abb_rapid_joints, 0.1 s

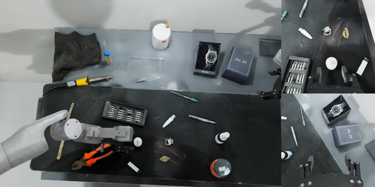R joints 52 76 -42 -79 26 29 80, 460 -391 202, 29 50 -82, 86 -50 0, 71. L joints -57 59 87 -117 -40 23 -32, 286 33 51, 1 -71 -71, -100 -1 0, 47. Camera 142 -10 1208, 26 1 -97, 4 -100 0
T_ROB_R: MoveAbsJ [51.6,75.8,-41.9,-79.4,25.5,29.4,79.5], vmax, fine, tool0;
T_ROB_R: g_MoveTo 70.6;
T_ROB_L: MoveAbsJ [-56.5,59.3,87.4,-117.2,-39.8,23.5,-31.5], vmax, fine, tool0;
T_ROB_L: g_MoveTo 47.2;

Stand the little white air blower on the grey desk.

T_ROB_L: MoveAbsJ [-55.0,55.6,88.4,-115.3,-39.1,23.9,-29.2], vmax, fine, tool0;
T_ROB_L: g_MoveTo 46.2;
